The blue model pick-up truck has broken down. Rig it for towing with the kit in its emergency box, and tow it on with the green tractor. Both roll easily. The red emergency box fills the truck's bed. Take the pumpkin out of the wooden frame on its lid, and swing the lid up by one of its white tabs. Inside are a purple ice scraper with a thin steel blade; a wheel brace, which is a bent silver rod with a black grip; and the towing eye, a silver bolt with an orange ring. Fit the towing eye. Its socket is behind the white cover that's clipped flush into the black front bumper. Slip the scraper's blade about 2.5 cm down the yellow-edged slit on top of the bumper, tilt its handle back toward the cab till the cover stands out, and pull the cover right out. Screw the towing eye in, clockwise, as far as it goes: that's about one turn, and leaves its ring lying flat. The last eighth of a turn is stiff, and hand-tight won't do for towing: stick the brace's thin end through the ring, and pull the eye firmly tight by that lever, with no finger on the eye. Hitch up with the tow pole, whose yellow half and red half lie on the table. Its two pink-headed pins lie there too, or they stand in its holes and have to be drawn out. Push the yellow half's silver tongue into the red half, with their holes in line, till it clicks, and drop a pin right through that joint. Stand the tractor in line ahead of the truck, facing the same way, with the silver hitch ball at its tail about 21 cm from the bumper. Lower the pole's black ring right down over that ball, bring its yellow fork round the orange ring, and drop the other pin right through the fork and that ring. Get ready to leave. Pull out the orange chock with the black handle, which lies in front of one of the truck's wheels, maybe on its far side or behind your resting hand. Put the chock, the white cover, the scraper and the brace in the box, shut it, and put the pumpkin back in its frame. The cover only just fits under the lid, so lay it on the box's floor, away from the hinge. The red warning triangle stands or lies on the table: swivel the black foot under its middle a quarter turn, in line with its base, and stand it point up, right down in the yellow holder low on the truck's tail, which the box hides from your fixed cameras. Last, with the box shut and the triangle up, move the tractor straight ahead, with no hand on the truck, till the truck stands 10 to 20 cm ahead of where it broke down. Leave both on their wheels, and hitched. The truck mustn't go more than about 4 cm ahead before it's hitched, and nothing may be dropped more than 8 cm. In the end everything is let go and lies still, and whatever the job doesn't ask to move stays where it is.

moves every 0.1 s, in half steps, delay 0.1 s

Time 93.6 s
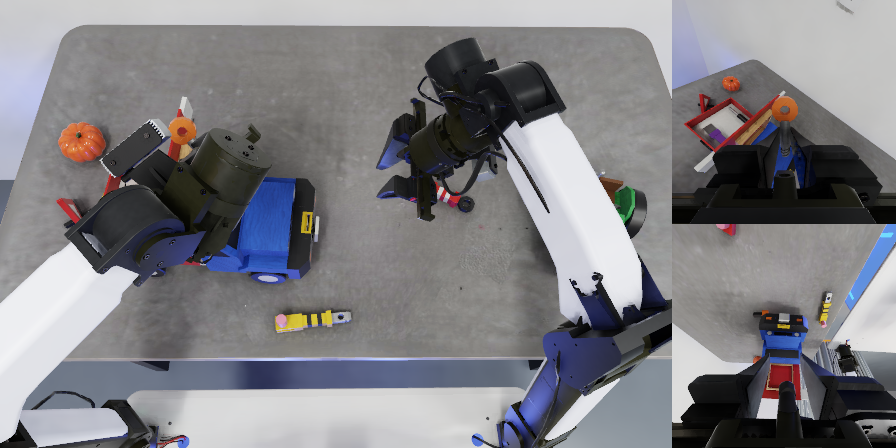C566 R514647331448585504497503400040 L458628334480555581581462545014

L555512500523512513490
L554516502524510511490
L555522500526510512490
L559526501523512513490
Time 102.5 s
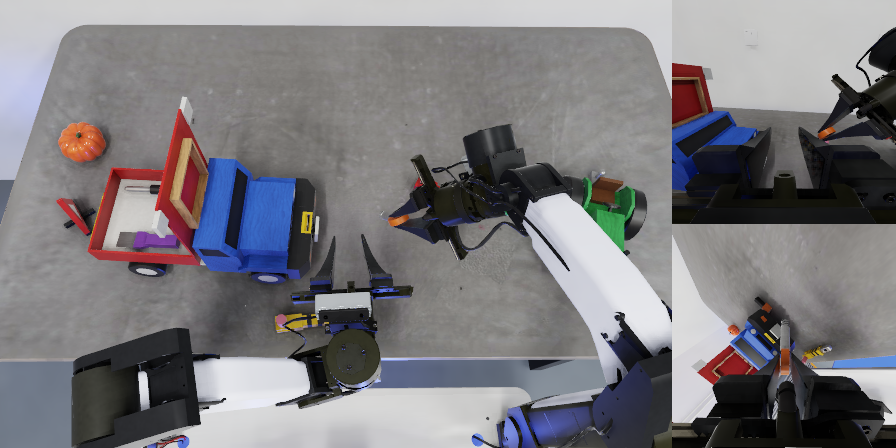C566 R521670326432572513545556430013 L504659316496504600600493505038

R494520501531474496490 L474502492475484479506
R494526498535472494490 L471500493472480474505
R494524498538470494490 L470510495472480474500
R493522500538470494490 L474514500470480473500
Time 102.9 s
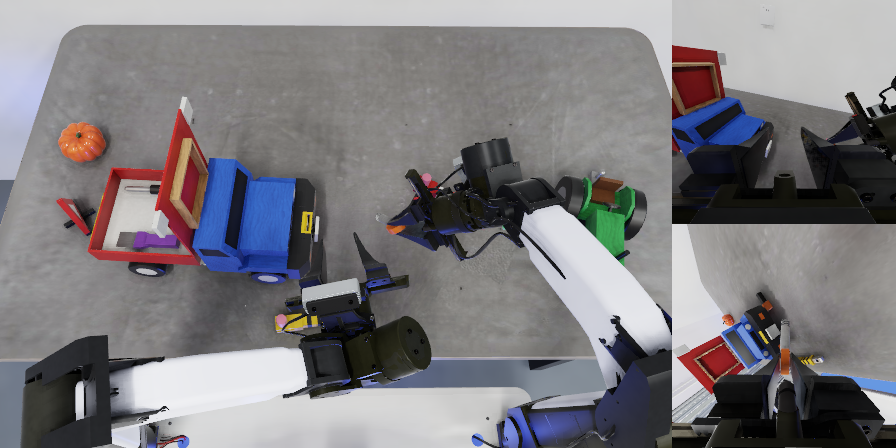C566 R521675325431571515556565448013 L501657315487520597597481516045

R493524500539470492490 L481510504471478471500
R491522499537468491490 L486510507471476471500
R492520502537468491490 L488512507473476472500
R493520500536468493490 L490514508473476472500
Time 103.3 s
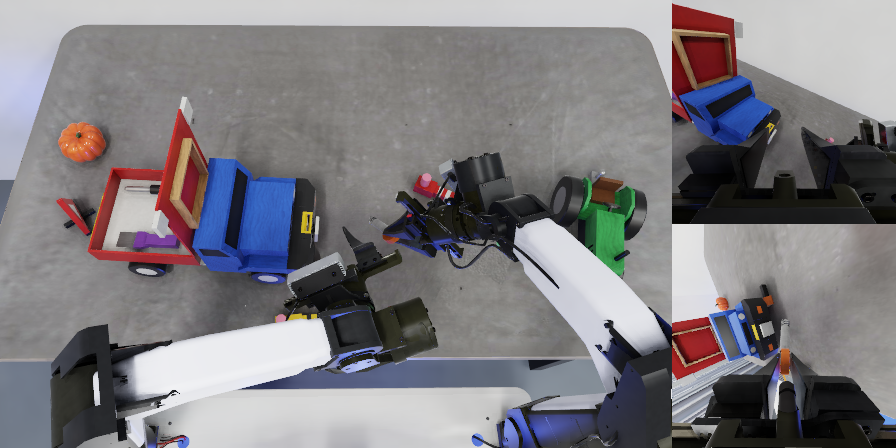C566 R519679324431571516566570474013 L498658317480541589589469534046

R491520499536468493490 L492514509473476475500
R491518499536468493490 L493516510473474475505
R491518499536468493490 L495520511472474477505
R493516500536468493490 L495524511474474478500
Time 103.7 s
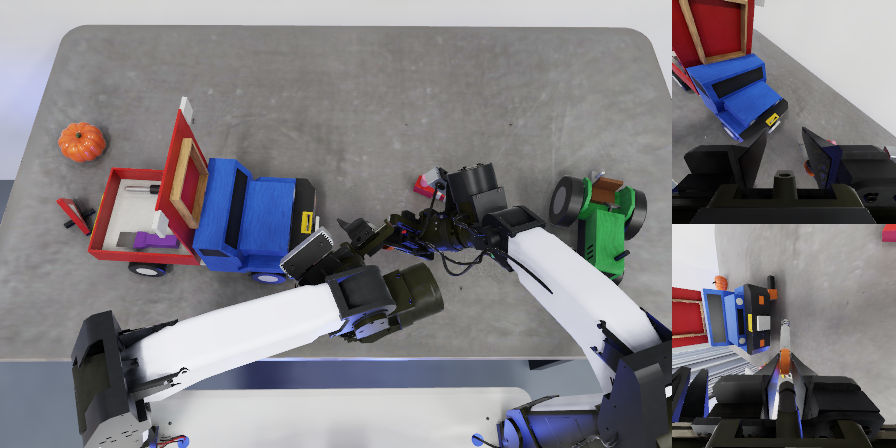C566 R518684322431570517571570502013 L496661319475559577575462554049

R492514502535466494490 L497524512474474478500
R490514501535466494490 L497526512474474478500
R489514498535466494490 L496528514473474480500
R489512498534466496490 L497530515473474480500
